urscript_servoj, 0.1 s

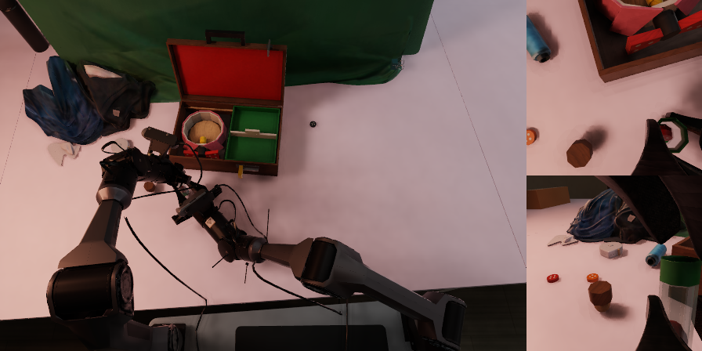R joints 66 153 -107 41 -44 -26, 374 266 54, 79 61 -7, 61 -79 -8, 28. L joints 6 97 -67 -17 44 39, 391 273 112, 36 -18 -91, -43 -90 1, 32. Camera -2 56 903, 42 -1 -91, -7 -100 -2
servoj([1.1448, 2.6662, -1.8724, 0.7132, -0.7693, -0.4454]) # right
rq_move(185) # right
servoj([0.0980, 1.6994, -1.1622, -0.2906, 0.7615, 0.6848]) # left
rq_move(172) # left

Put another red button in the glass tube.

rq_move(211) # right
servoj([0.1087, 1.6913, -1.1964, -0.2756, 0.8078, 0.6746]) # left
rq_move(171) # left
